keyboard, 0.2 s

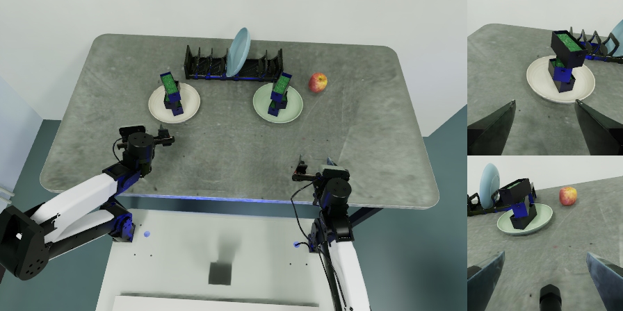R 272 801 409, -4 27 96, 98 19 -1, 88. L -248 771 499, -6 38 92, 99 -7 9, 65. Camera 920, 2 89 46, 100 -2 0

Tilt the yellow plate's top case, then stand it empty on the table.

L> d20 r6 w19 k3 q2 l1 x1
